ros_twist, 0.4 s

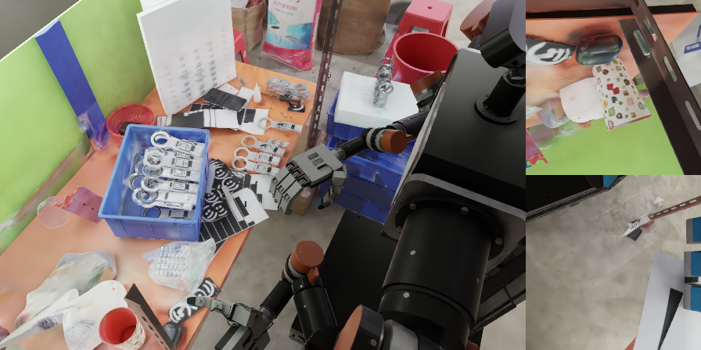R 308 -21 10, 2 12 -99, -90 -44 -7, 75, tips -100 -52 143, -122 -145 145, -94 -159 142, -66 -176 139. L 386 485 148, 94 2 -33, -13 95 -30, 144, tips -105 35 147, -157 204 127, -127 222 126, -95 234 127. Camera 128 617 1039, 28 -53 -80, -88 -47 0

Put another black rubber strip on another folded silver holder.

right_twist: {linear: {x: 0.004, y: 0.009, z: 0.000}, angular: {x: 0.00, y: 0.00, z: 0.00}}
right_gripper: {position: 0.077}
right_thumb: {thumb_x: 0.000, thumb_y: 0.000, thumb_z: 0.000}
right_index: {index_x: 0.000, index_y: 0.000, index_z: 0.000}
right_middle: {middle_x: 0.000, middle_y: 0.000, middle_z: 0.000}
right_ring: {ring_x: 0.000, ring_y: 0.000, ring_z: 0.000}
left_twist: {linear: {x: 0.000, y: 0.000, z: 0.000}, angular: {x: 0.00, y: 0.00, z: 0.00}}
left_gripper: {position: 0.144}
left_thumb: {thumb_x: 0.000, thumb_y: 0.000, thumb_z: 0.000}
left_index: {index_x: 0.000, index_y: 0.000, index_z: 0.000}
left_middle: {middle_x: 0.000, middle_y: 0.000, middle_z: 0.000}
left_ring: {ring_x: 0.000, ring_y: 0.000, ring_z: 0.000}
